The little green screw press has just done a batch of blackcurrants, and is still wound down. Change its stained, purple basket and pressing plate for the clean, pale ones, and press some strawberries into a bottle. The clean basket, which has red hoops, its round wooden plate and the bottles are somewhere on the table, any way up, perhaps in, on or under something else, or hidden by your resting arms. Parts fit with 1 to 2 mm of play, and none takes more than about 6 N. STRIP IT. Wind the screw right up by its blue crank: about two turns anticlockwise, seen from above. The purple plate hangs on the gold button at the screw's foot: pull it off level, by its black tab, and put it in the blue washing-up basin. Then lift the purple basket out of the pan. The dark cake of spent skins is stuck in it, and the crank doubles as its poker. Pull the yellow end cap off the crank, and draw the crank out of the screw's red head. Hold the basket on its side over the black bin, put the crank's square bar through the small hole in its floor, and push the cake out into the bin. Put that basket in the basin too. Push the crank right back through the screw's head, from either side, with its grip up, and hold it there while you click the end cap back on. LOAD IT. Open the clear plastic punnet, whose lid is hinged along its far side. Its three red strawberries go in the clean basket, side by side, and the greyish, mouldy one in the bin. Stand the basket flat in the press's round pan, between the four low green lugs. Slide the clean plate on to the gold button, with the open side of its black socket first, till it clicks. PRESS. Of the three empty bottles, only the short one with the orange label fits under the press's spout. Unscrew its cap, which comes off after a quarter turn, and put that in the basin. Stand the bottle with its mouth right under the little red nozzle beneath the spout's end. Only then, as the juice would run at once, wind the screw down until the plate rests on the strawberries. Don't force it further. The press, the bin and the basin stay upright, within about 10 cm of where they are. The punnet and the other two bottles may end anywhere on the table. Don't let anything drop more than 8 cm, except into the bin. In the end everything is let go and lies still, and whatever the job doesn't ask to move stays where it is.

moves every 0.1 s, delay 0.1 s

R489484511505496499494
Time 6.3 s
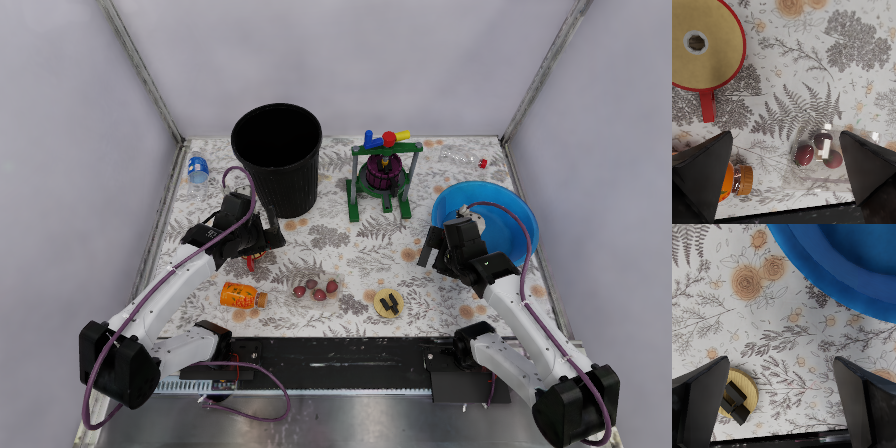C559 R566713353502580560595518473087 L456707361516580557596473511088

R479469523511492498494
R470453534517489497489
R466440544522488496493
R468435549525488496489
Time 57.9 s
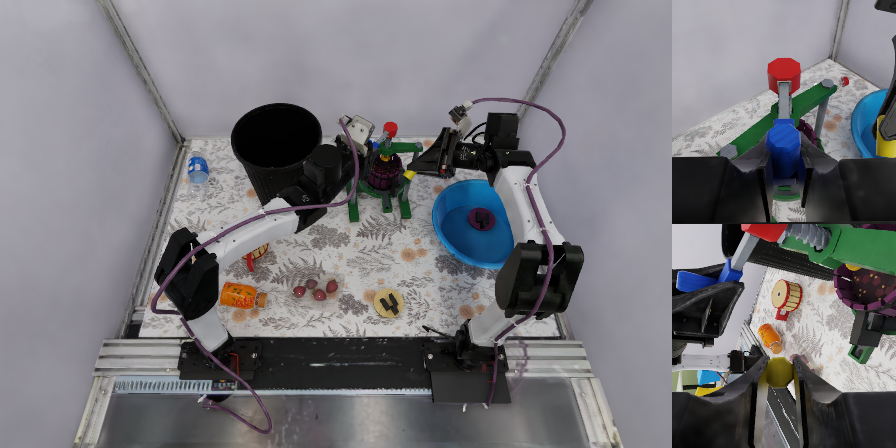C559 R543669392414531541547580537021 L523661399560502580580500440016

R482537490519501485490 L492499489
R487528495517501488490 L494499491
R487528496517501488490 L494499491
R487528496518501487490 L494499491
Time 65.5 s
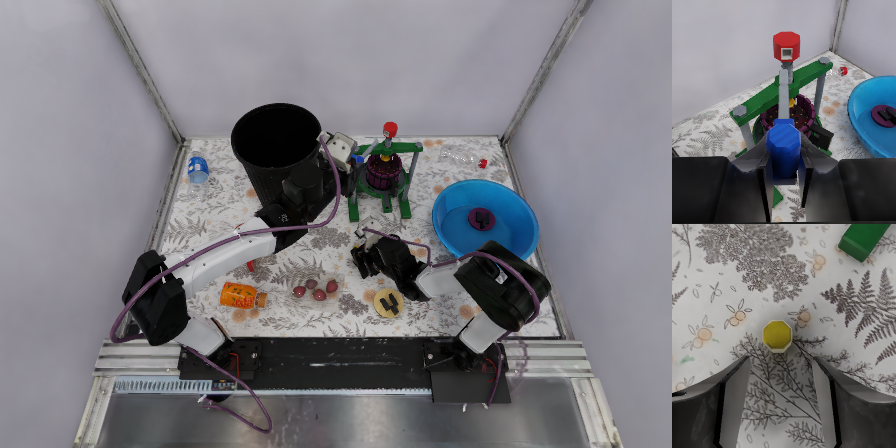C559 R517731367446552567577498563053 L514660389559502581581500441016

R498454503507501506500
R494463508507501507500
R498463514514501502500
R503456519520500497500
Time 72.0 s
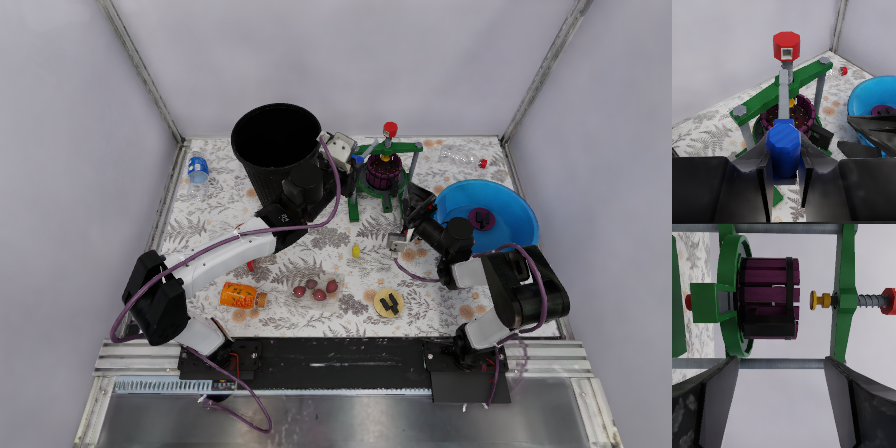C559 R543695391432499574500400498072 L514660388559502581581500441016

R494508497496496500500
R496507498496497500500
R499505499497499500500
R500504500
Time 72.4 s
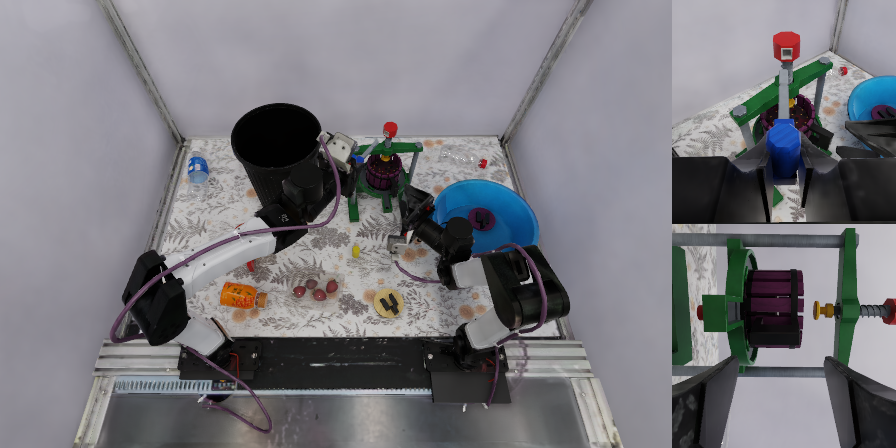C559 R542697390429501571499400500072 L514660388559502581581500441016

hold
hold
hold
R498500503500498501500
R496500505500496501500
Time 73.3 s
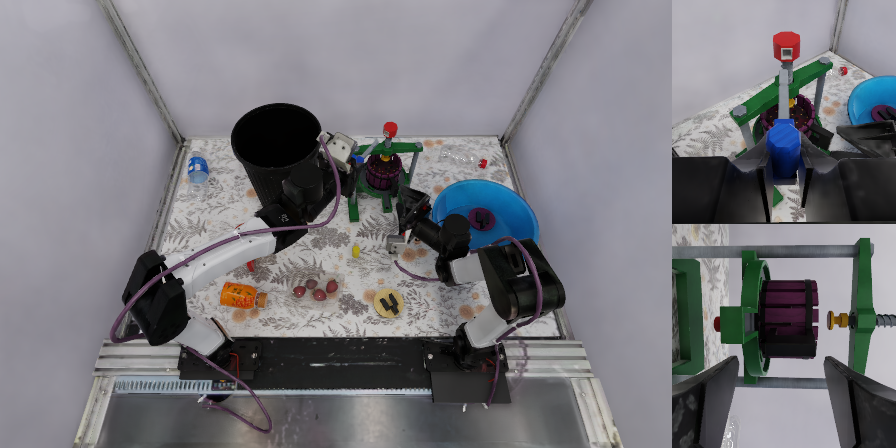C559 R540699391427503568500400504072 L514660388559502581581500441016

R496492505503500500500
R495494506
R495498506
R494500506
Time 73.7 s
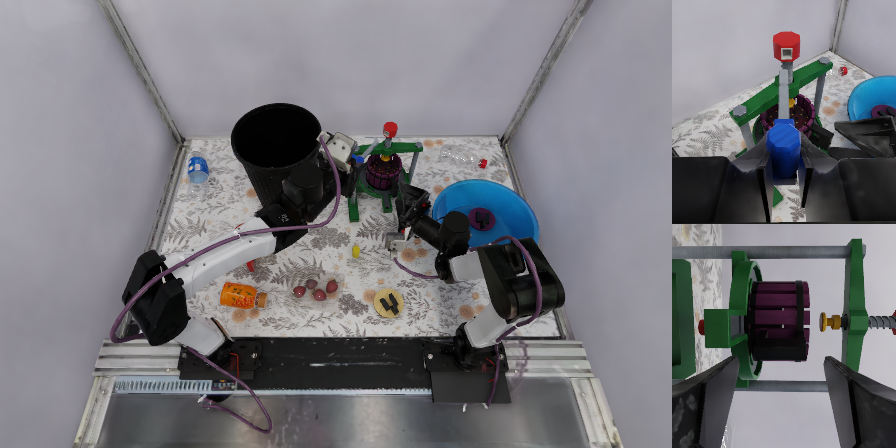C559 R539698393426501567500400502072 L514660388559502581581500441016

R496499505
R499498504
R501498502
R502499502
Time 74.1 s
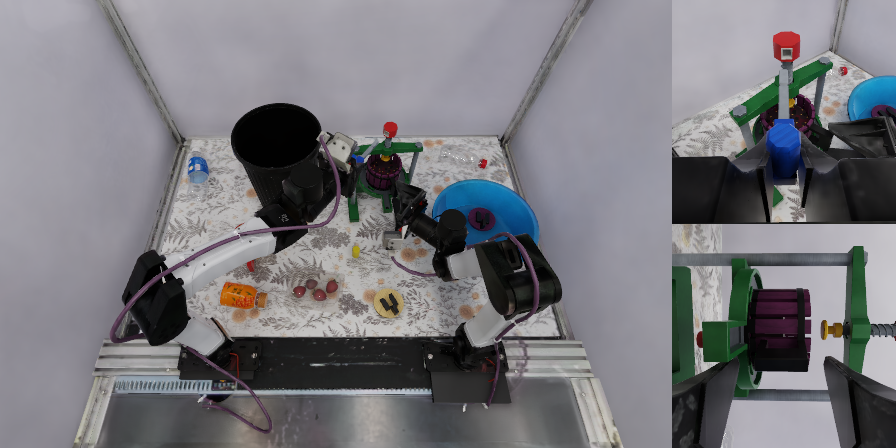C559 R538698393426501567500400502072 L514660388559502581581500441016

R502499502
R502499502
hold
hold
hold
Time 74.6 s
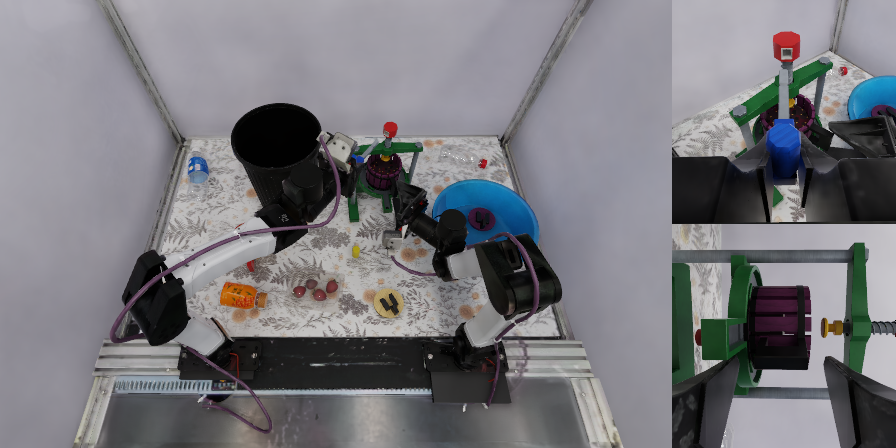C559 R538698394427501568500400502072 L514660388559502581581500441016

R500499500501500500460
R499500500501500500460
R499500499501500500460
R499500499500500500460
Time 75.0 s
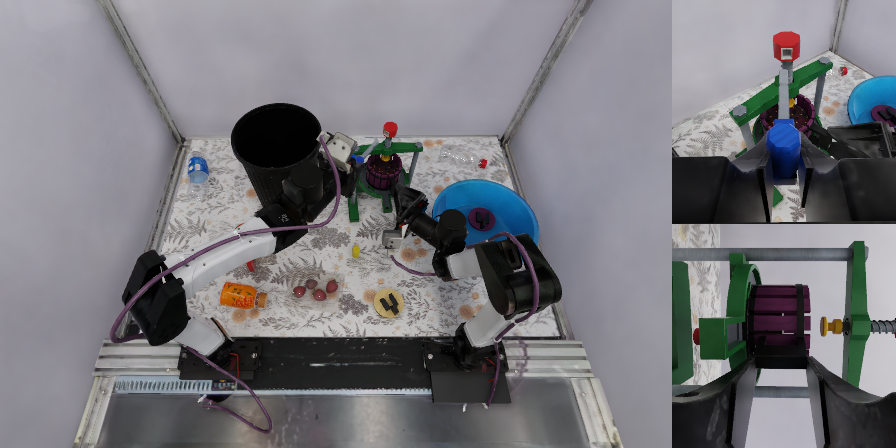C559 R538697394427501568500400501042 L514660388559502581581500441016

R500500499500500500460
R500500499500500500460
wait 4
R500495500499500500490
R500491500497500500490
R499486501496500499490
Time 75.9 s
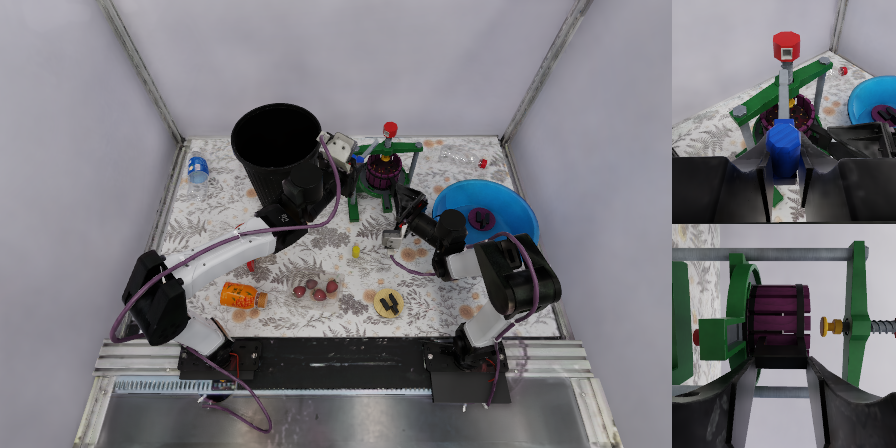C559 R538697394427502568500400502042 L514660388559502581581500441016

R499482501495499499490
R499485501496499500490
R500487501
R500489501
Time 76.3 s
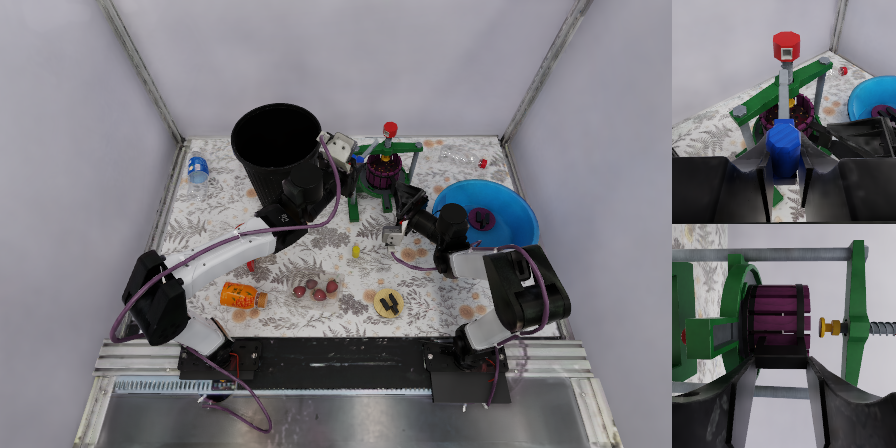C559 R538695394427506568498400508042 L514660388559502581581500441016

R500490501
R500490501
R500490501
R499490500
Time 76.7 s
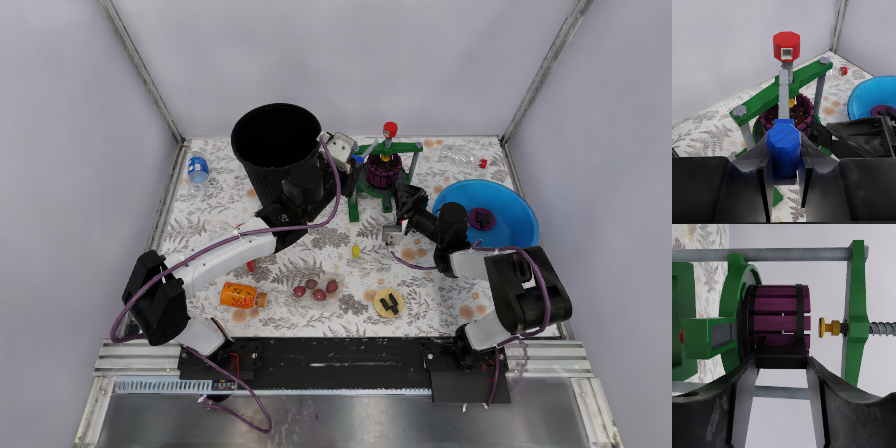C559 R538695394427507568498400508042 L514660388559502581581500441016

R499491500
R499492500
R499492500503499501490
R498492500503499500490
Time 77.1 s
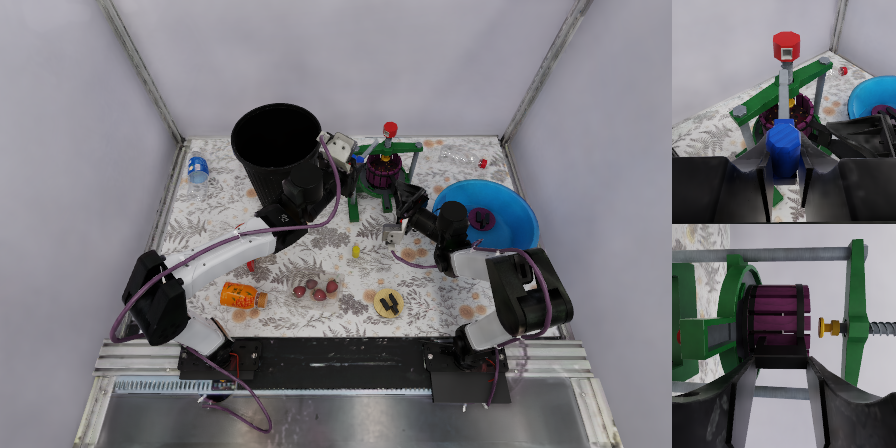C559 R538695394427507568499400509042 L514660388559502581581500441016

R499493500503499500490
R499493500503500500490
R500493500504500500490
R500493500504501500490
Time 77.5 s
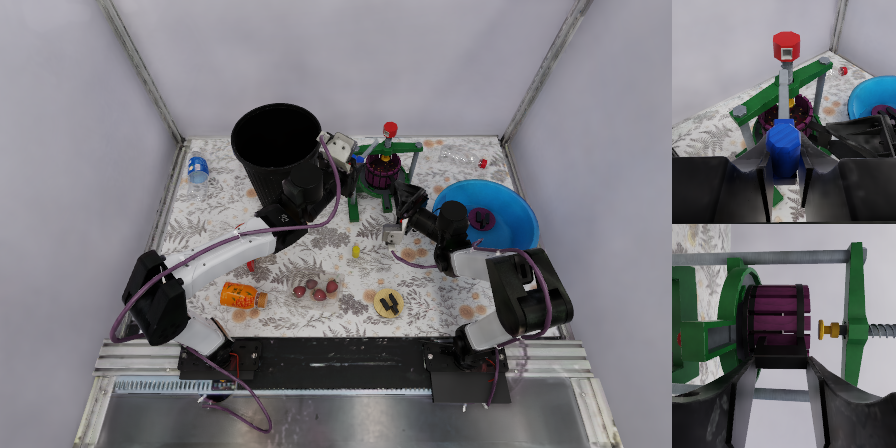C559 R537695394426507567499400510042 L514660388559502581581500441016

R501493501504501500490
R500493501503501500490
R502494501503501500490
R501494501503501500490
R501495501
R500497501
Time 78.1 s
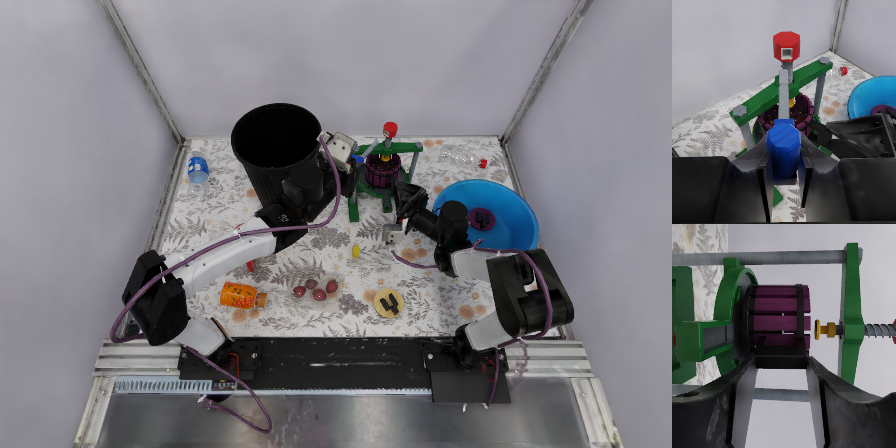C559 R537694394426506567499400508042 L514660388559502581581500441016

hold
hold
hold
hold
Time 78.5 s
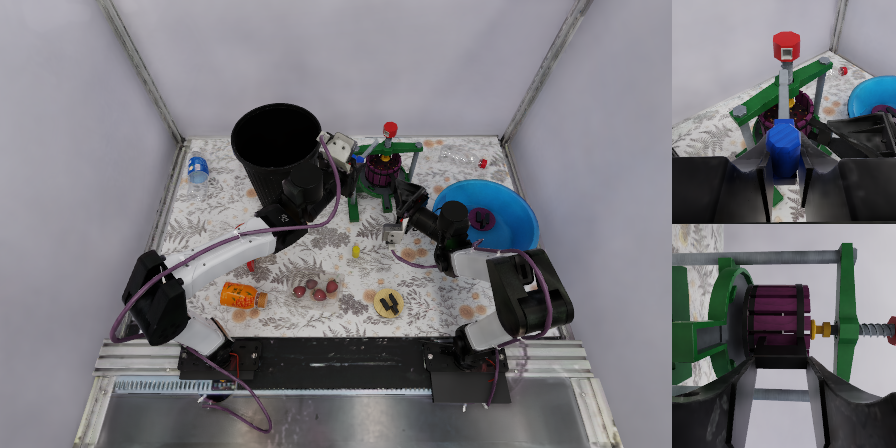C559 R538693394427505568499400507042 L514660388559502581581500441016

hold
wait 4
R501498499495498500490
R502495499491497499490
R503493498487495498490
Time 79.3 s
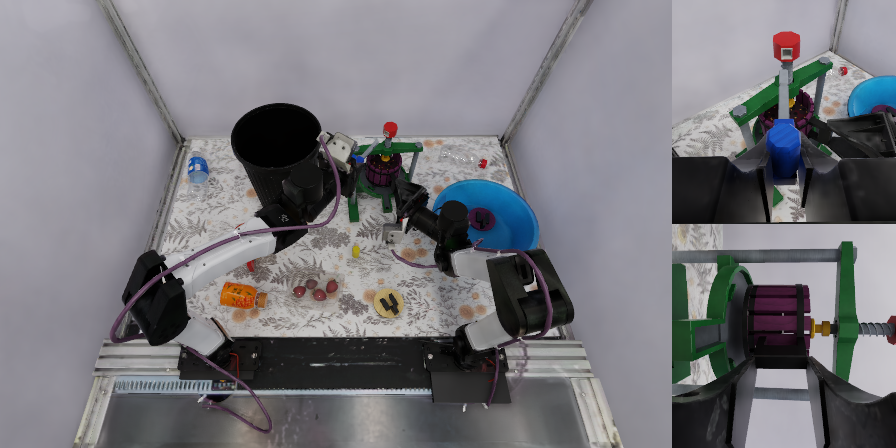C559 R538692395427506568499400508042 L514660388559502581581500441016

R504495496484494498490
R503506495484495498490
R500519494485496498490
R499525490487497498490
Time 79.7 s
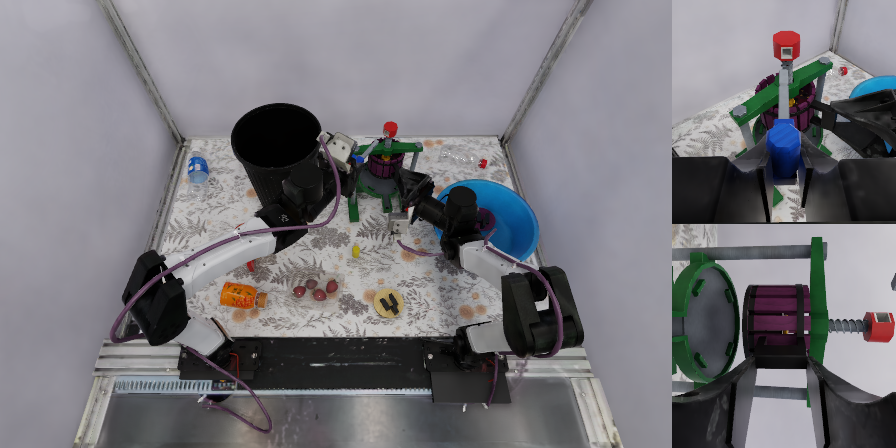C559 R539685395425510566498401513042 L514660388559502581581500441016

R500521488490497499490
R500516486493497499490
R501514484494497500490
R501516486494497500490
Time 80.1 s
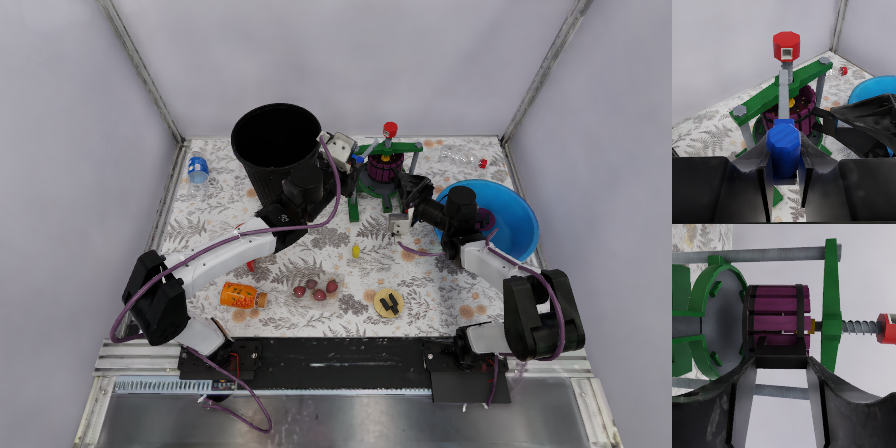C559 R539686394425512565497401515042 L514660388559502581581500441016

R501521485493498499490
R501524485492498499490
R502523486492498499490
R501521488492498499490
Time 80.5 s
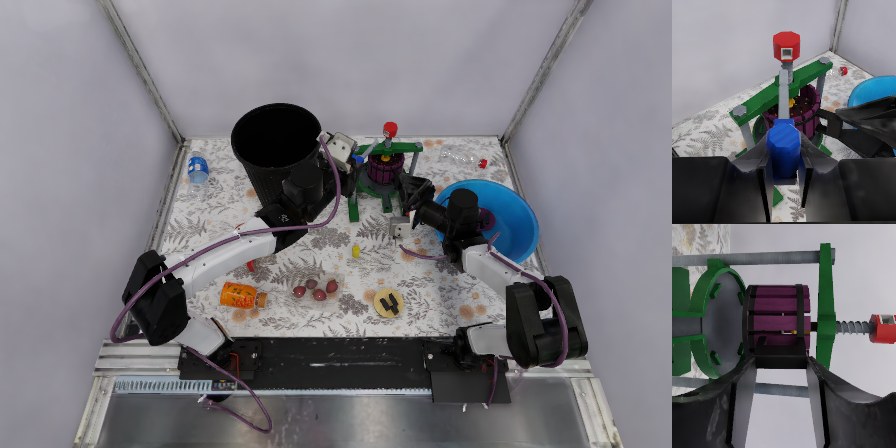C559 R539686392425512565497401515042 L514660388559502581581500441016

R501521491493498499490
R500522492492498499490
R500522492492498499490
R500522492492498500490
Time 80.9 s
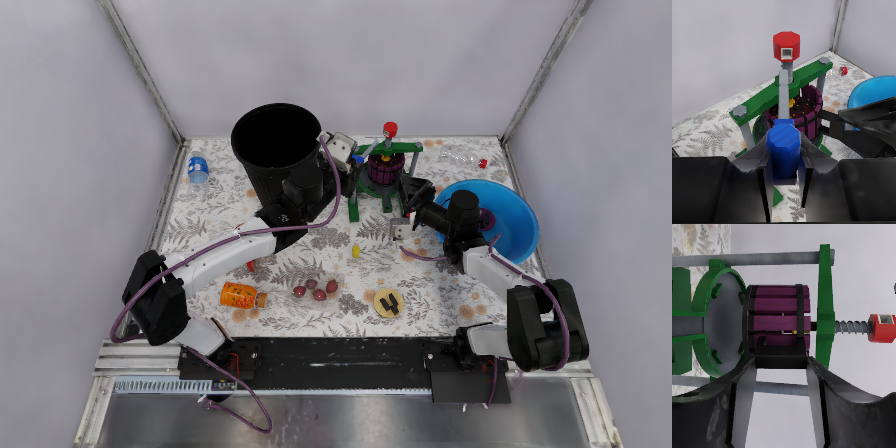C559 R539686391425512564497401515042 L514660388559502581581500441016

R500520493493498500490
R501514495495499500490
R500506498
hold
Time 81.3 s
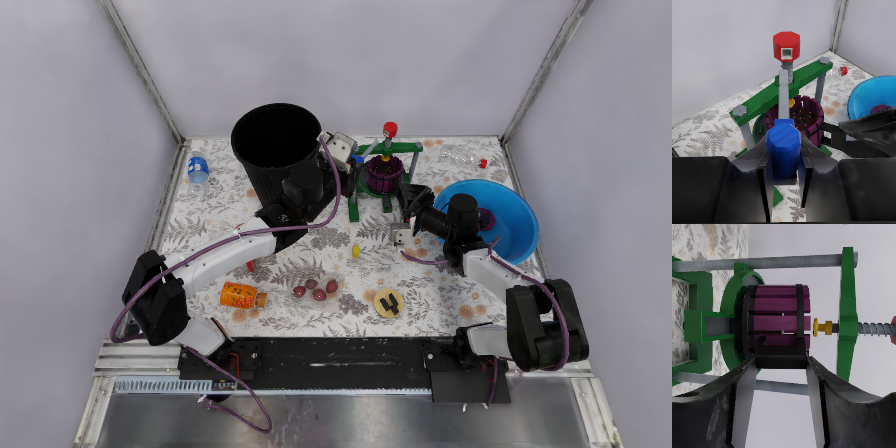C559 R539691389424517563496402521042 L514660388559502581581500441016

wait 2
R500499497
R501499494
R501499491
R502499489
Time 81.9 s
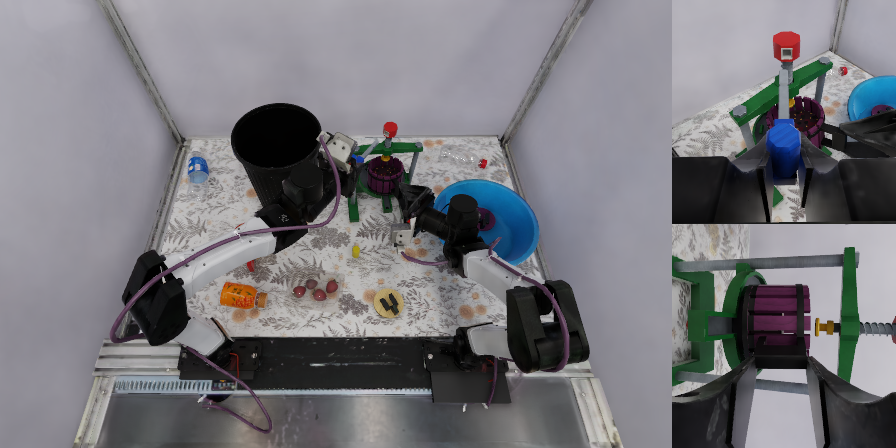C559 R540691388424516563496402521042 L514660388559502581581500441016

R501499491
R501500491
R501500491
R501501492
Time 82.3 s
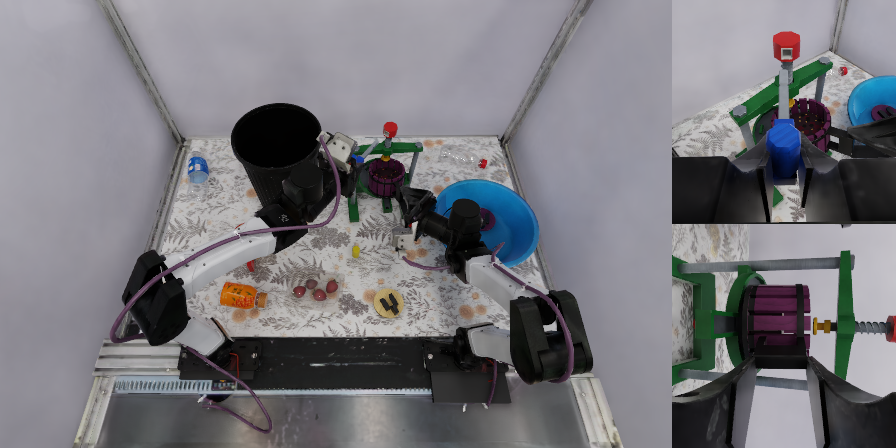C559 R540691385424516563496402520042 L514660388559502581581500441016

R501500494
R500500497
hold
R500502499
